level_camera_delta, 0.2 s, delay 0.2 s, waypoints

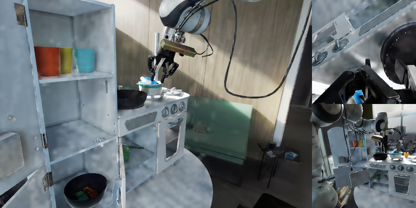R 11 109 800, -27 95 15, -93 -21 -30, 43. Camera 677, 1 26 96, 100 -4 0

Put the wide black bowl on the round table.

R480488530502506505501
